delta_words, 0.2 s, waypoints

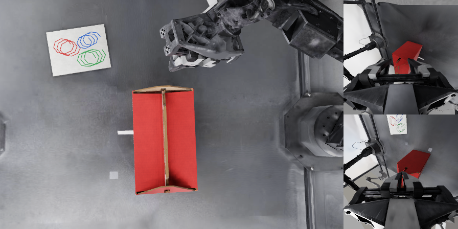R 45 596 125, -54 79 -29, 81 58 6, 0. L -8 599 -192, 56 77 30, -80 59 -3, 55. Camera 867, 7 100 6, 100 -7 0

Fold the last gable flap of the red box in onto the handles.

R right 3 down 18 away 7 tipnear 1 cw 1 tipleft 2 L right 0 tipaway 0 open 1
